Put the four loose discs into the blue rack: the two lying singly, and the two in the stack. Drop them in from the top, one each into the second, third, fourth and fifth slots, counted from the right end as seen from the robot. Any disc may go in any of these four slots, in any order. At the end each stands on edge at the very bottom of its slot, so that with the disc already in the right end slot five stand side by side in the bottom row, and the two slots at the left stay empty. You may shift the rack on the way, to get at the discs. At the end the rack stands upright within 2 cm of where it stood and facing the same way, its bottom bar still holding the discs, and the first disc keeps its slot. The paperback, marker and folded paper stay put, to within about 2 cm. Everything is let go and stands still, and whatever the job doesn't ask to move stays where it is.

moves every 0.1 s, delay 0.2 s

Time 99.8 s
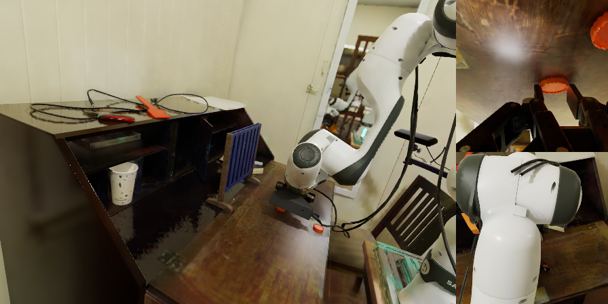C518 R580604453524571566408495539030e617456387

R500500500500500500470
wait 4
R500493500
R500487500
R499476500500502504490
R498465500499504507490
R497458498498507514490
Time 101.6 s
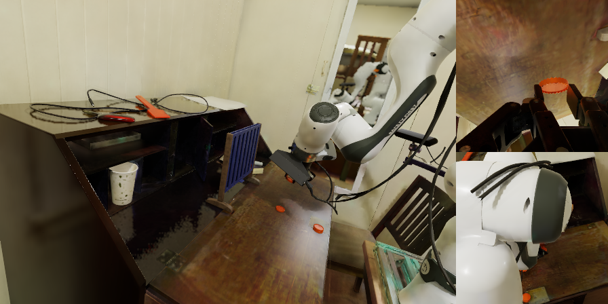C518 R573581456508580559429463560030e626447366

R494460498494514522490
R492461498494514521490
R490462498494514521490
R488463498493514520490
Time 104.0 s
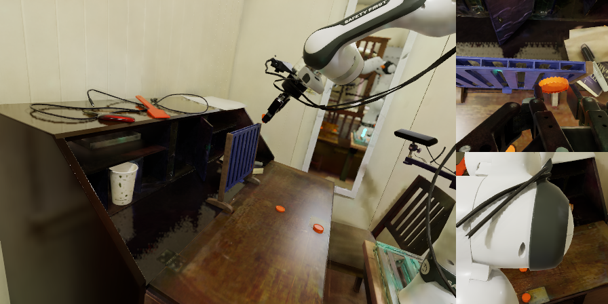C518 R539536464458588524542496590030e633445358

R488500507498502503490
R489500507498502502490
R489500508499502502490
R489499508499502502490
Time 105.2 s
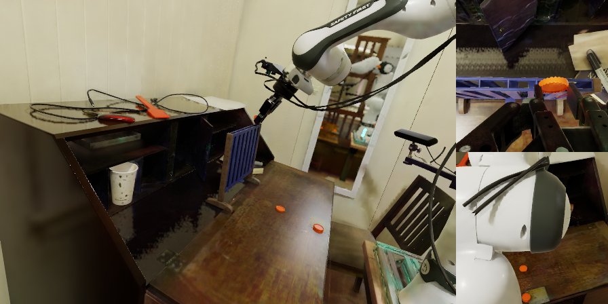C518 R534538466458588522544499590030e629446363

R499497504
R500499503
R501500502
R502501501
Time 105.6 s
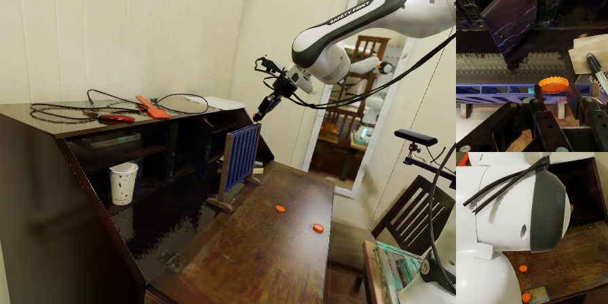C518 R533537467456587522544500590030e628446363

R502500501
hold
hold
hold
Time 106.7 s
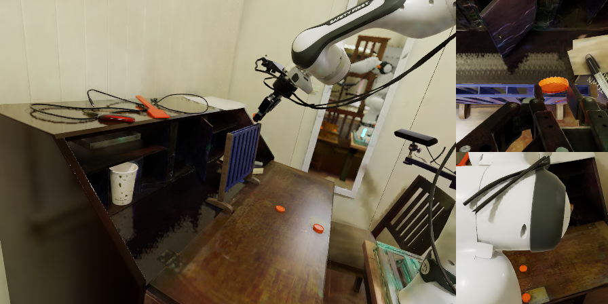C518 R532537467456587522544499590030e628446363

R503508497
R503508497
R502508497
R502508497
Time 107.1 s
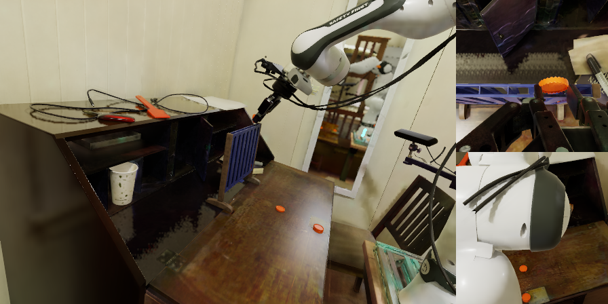C518 R533538467456587522544499590030e628446363

R502508497
R500507498
R498506499
R497505500
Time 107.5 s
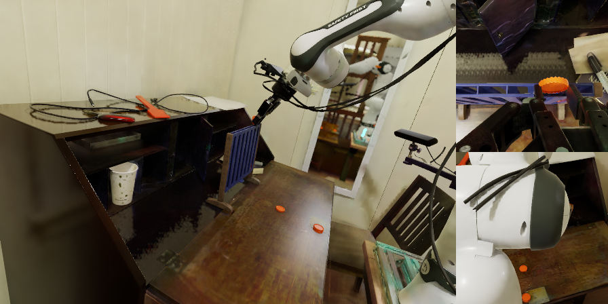C518 R533540467456587522545499590030e628446364

R496504500
R496503500
R496502500
R497502500
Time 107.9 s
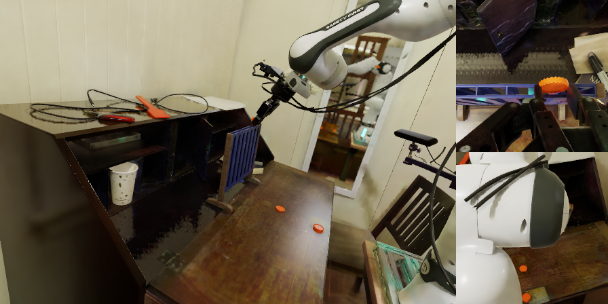C518 R532541467456587523545499590030e627446364

R498503500
R500503499
R501504499
R501504498
R501503498
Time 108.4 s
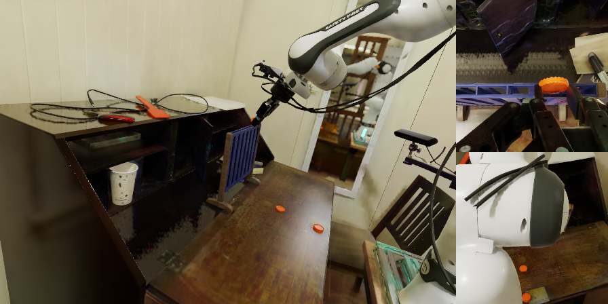C518 R532541467456587523545499589030e627446365

R501503498
R501503498
R501503498
R501503498
R501502498
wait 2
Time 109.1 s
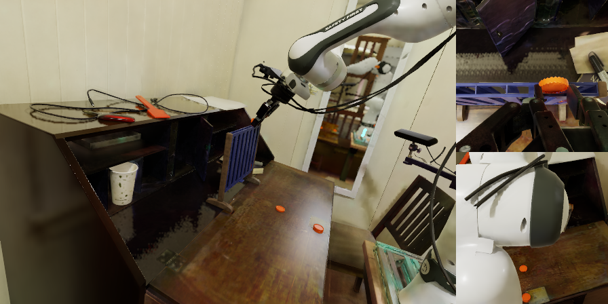C518 R532542467456587523545499589030e627446365

hold
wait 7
R500501498500500499523
R500500499500500499523
R500500499500500499523
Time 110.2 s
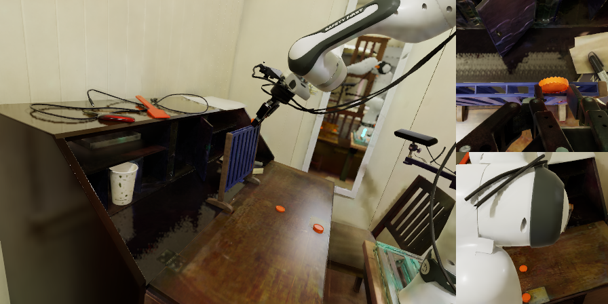C518 R532542467456587523545499589030e627446365

R501499500500500500516
R502497503500501500507
R502497504
R502496504
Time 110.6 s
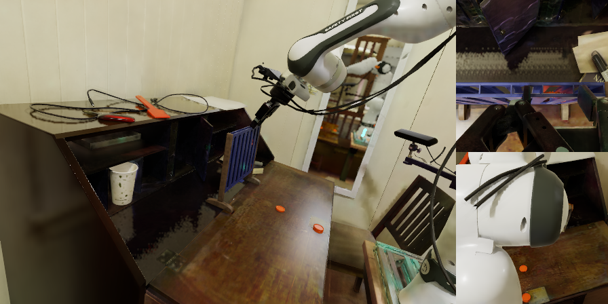C518 R532543466456587522544499590053e627446364

R501496503
R500497502
R499498501
hold
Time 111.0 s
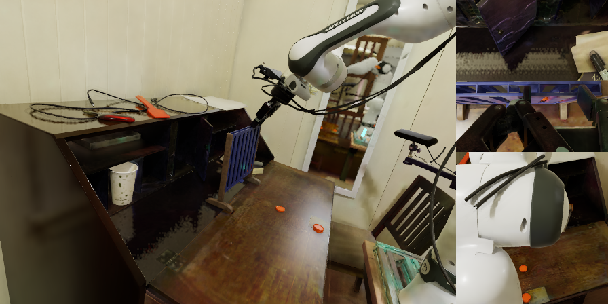C518 R532542467456587523545499589052e627446364

hold
R502493499
R505485498
R512475493502498497500
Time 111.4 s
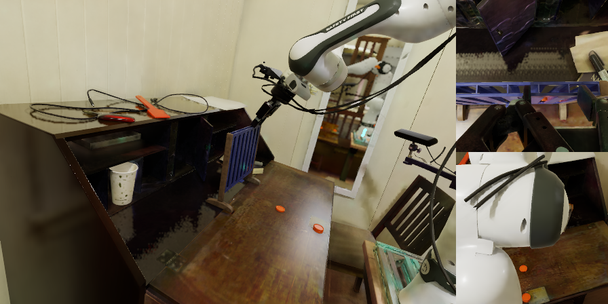C518 R532542467456587523545499589052e628446364

R518468488504495495500
R525467482508492490500
R529469477510489487500
R533480470511487484500
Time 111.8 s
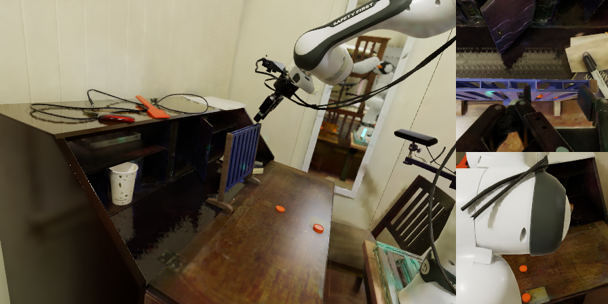C518 R535533466460588526541492591052e632445359

R535490464512486483500
R535503462512486482500
R535513462511485482500
R533523464510485481500
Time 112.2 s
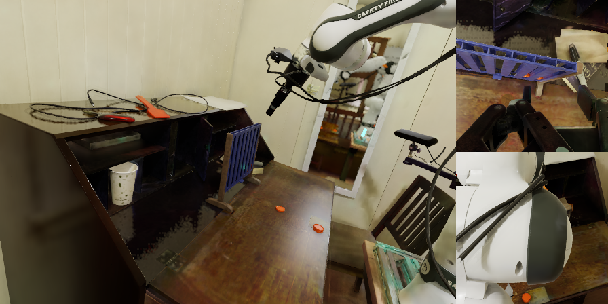C518 R545528457472590533523473593052e640444350

R532529467510485480500
R529534470509484480500
R526536473509484479500
R523538476508484479500
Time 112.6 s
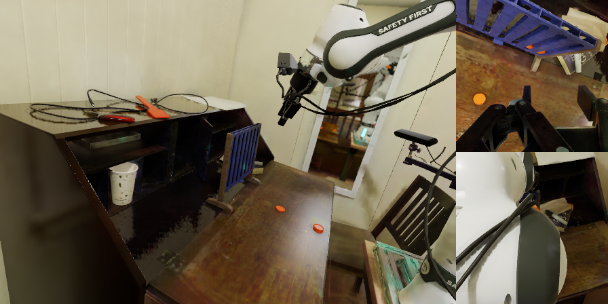C518 R552534449484591539505462592052e643445343

R520539479508484479500
R517541481507484479500
R515542483506485478500
R513544486505485478500
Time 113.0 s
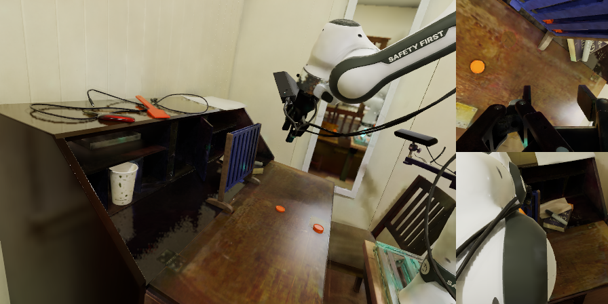C518 R558545443497589545482456588052e642445340

R511546488504485478500
R509548490502485477500
R507549490501486477500
R505550491500486476500
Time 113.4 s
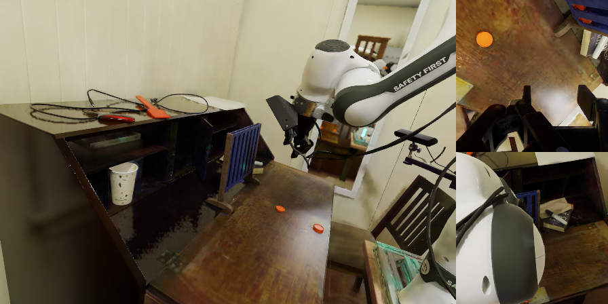C518 R562556439510585551459457580052e637445342

R503550492499486476500
R501550494498487476500
R498550496497487476500
R496551497496488476500
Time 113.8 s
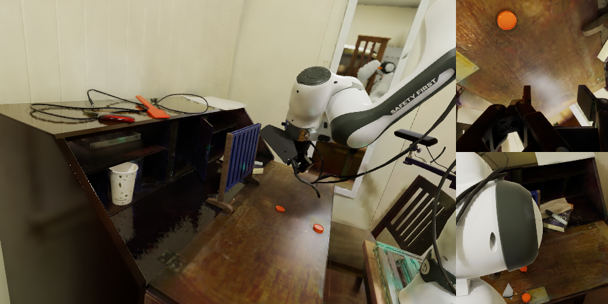C518 R566569437523580555439468572052e629445350

R495553497495488476500
R493552497495490480500
R492548496495492485500
R491542495496494488500
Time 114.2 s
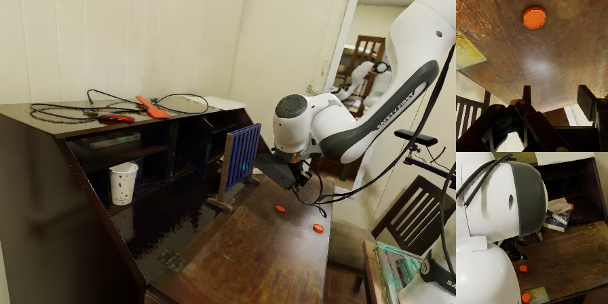C518 R567583437536573558425486564052e619448364

R492530495496496492500
R492524494497497495500
R493521494498498497500
R494519494498498498500
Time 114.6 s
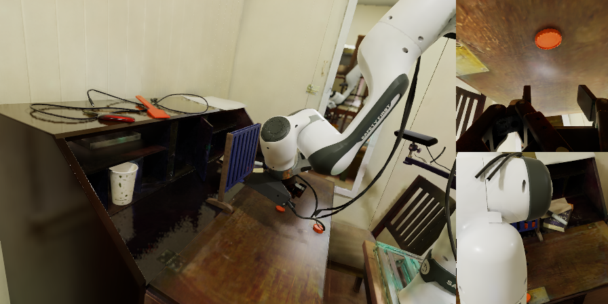C518 R567591437539572558422492562052e613451373

R496519494498499498500
R496518494498499498500
R496517495498499498500
R496517495498499498500
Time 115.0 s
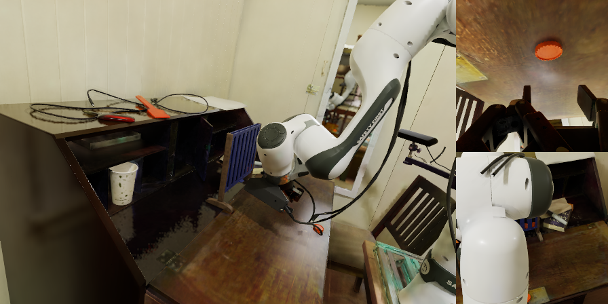C518 R566594436539571558422492562052e611453376

R497517495497499499500
R497514495497498499500
R497511495497498499500
R496509494498498499500
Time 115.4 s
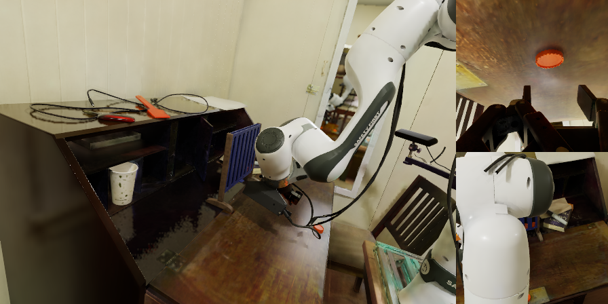C518 R566597437540571558422493562052e609454378

R496508494498498499500
R496508494497499499500
R497509494497499499500
R497508495497499499500
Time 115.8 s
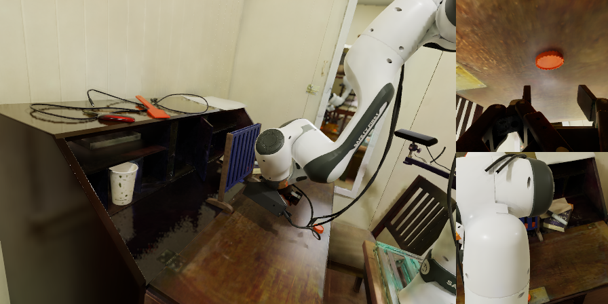C518 R566597437539571558422493562052e609455378

R498506496
R499503497
hold
hold
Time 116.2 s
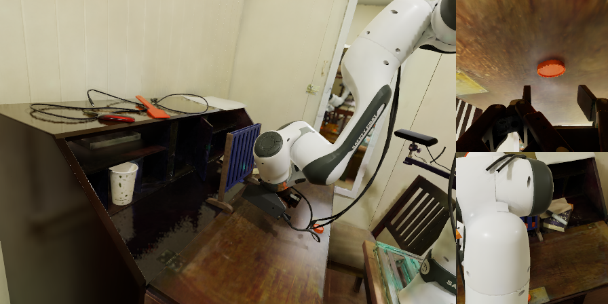C518 R565599435540572557422494562052e608456379

hold
hold
hold
hold
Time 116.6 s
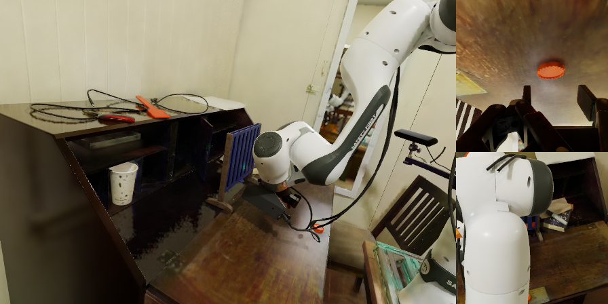C518 R565599435540572557421495561052e608456379

hold
hold
hold
R501502501
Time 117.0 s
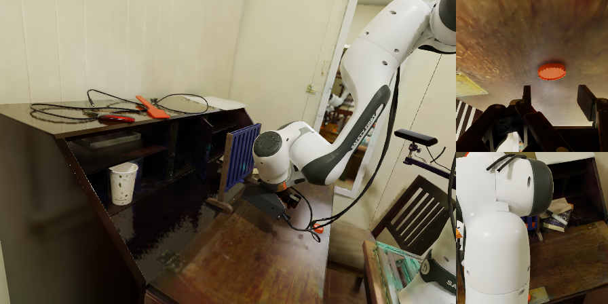C518 R565599435540572556421495562052e608456380

R501505501
R501508501
R501511500
R501514500
R500516500
R499514501
R498511502
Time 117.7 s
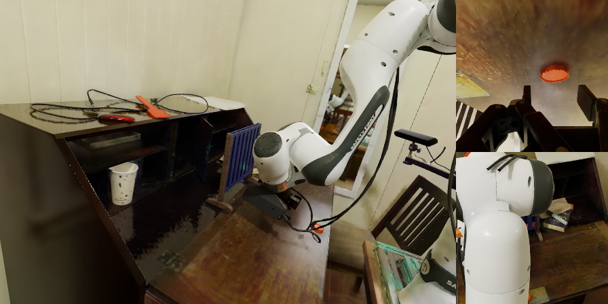C518 R566601435540573555422496562052e607456380

R497508503
R496506503503499501500
R496506503503499501500
R496506503503499501500
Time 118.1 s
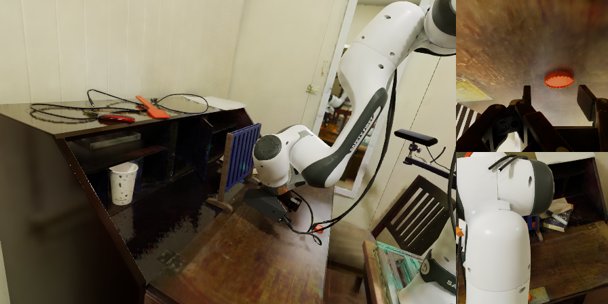C518 R567602435541573555422497562052e606457381

R497506502
R499504502
R499502502
hold
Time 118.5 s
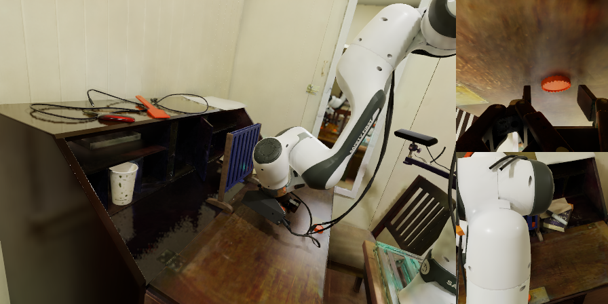C518 R566604435539572557421495561052e606458382

R500498501
R501497500
R502497500
R502498500
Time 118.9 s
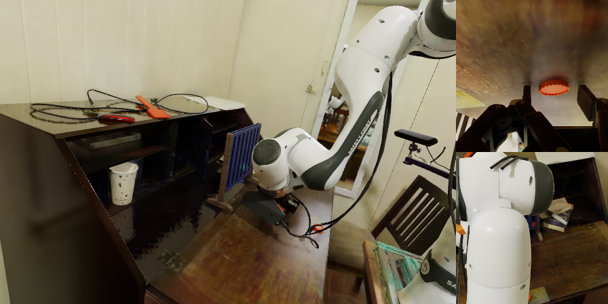C518 R565604435539572557421495561052e605458383

R501498500
R501498499
hold
hold
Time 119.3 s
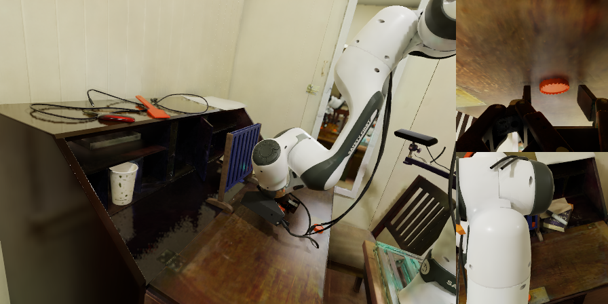C518 R566604436540572557421495561052e605458383

R501499499500500500460
R501499499500501500460
R501499500500501500460
R501499499500500500460
R500499499500500500468
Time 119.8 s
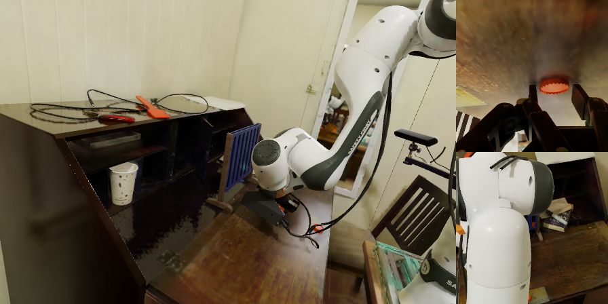C518 R566604436540572557421495561032e605458383

R500499499500500500470
R500499499500500500470
R501499499500500500470
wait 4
R501493499
R501486499
R499476500500502504490
R498467500500503507490
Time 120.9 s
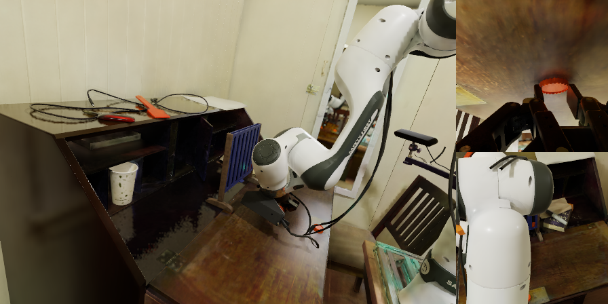C518 R566603436540572558421494561030e606457381

R496462500500505514490
R496460501500507519490
R497460503500509522490
R499461504500511524490
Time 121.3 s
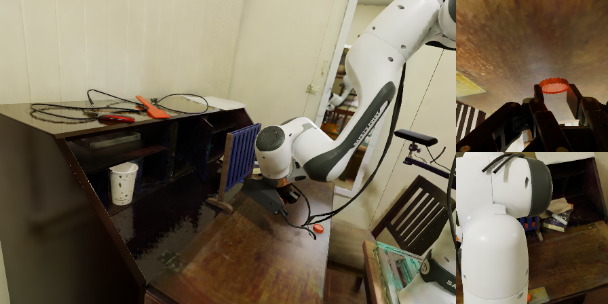C518 R563594436535575557426485566030e612453374

R498462505499512525490
R497463505499512525490
R496464506498513525490
R494464506498513524490
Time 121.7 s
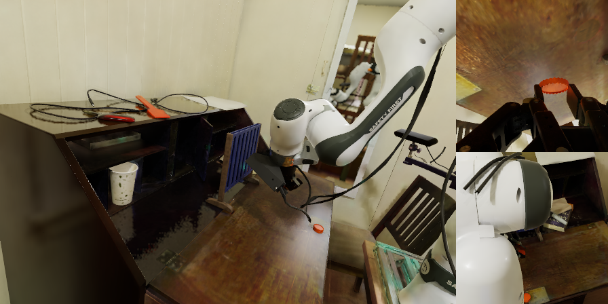C518 R561582437523581553440469574030e621447363

R493465508497513524490
R492465509497513524490
R491465510496513523490
R490466511495513522490
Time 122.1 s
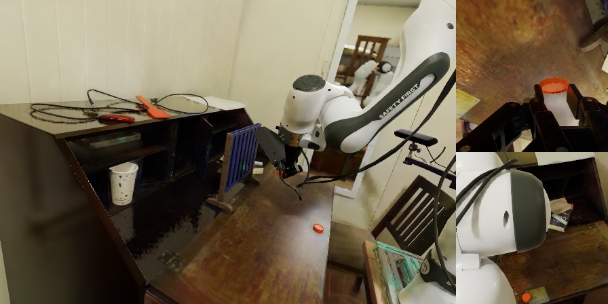C518 R558571439510587549461458582030e629445354

R488466512494513522490
R486467511494512522490
R485467512493512521490
R484468513493512521490e509500492
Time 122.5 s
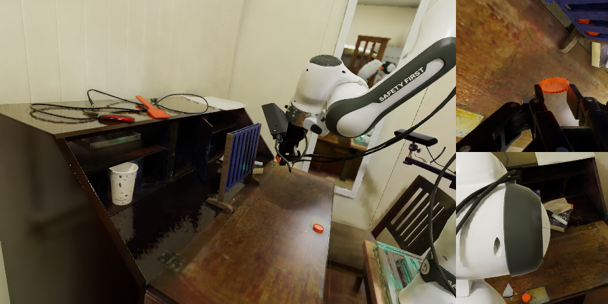C518 R555561442497590544485456589030e634444348

R482468514492513521490e506500496
R480467517492513520490
R480467521491514519490
R478468522490514519490
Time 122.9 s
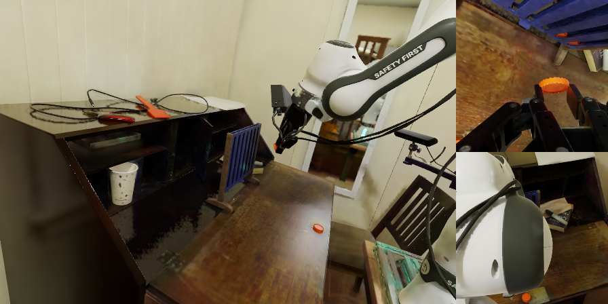C518 R551552443483591537508464593030e637444345

R476470522489513519490
R475472522488513518490
R473476523487513517490
R471479525486513516490
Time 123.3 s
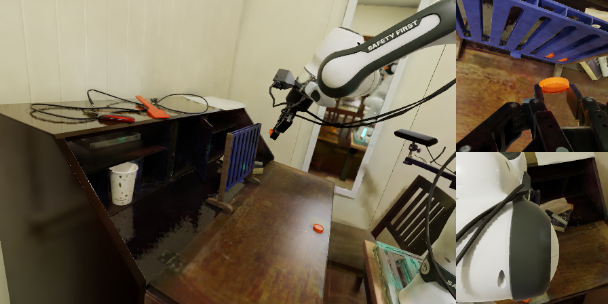C518 R545542447469590532529477593030e639444346

R469486527488511513490
R471492527490508509490
R473497526492505506490
R480501522495503503490
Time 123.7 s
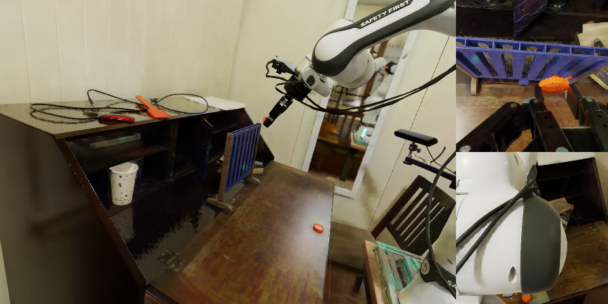C518 R538535451458587526542494590030e638444350

R483504520497502502490
R486506518
R487507517
R488507518
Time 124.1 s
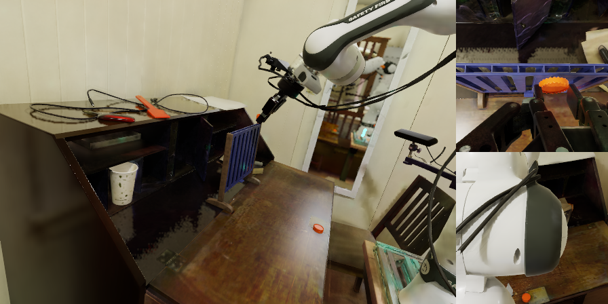C518 R533536453456587523545498590030e635444354

R488507519
R488507519
R488506519
R490505518
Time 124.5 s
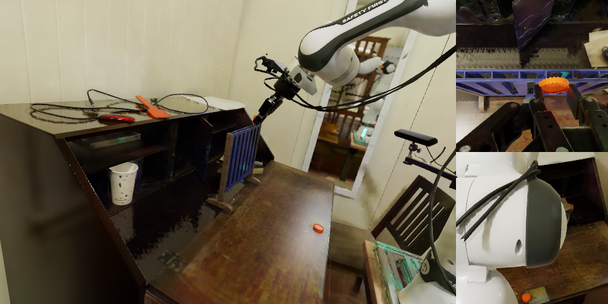C518 R531537454457587522544499590030e633445356

R492503517
R494502516
R495501516
R495501515
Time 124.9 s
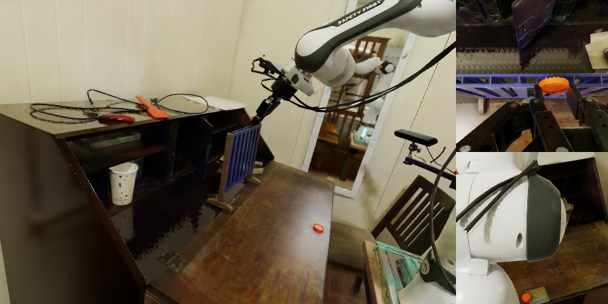C518 R530538455457587522544499590030e631445358

R495501515
R496502513
R498502510
R499502506
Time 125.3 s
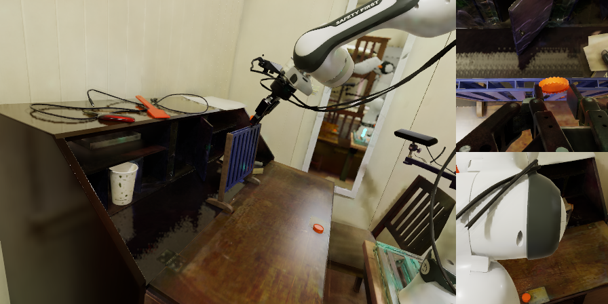C518 R529538457456587523545499589030e630445359

R500500502
hold
R501498498
R501499498
